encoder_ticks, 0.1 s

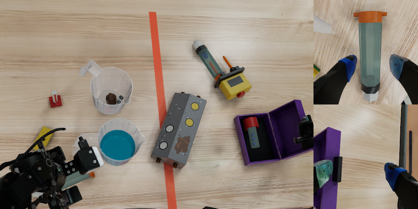R joints -21 31 12 99 8 4 -38, 273 -339 128, 67 -27 -69, 6 -90 42, 69. L joints -16 -63 67 84 -25 -25 19, 175 224 18, 11 -26 -96, -93 -37 -1, 45. Camera 1 202 865, 37 -20 -91, -8 -98 18
1804,2401,2181,3174,2135,2092,1621,69,1865,1333,2810,3002,1766,1763,2261,45

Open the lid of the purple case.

1803,2399,2180,3180,2139,2094,1612,70,1863,1333,2812,3002,1765,1764,2261,45
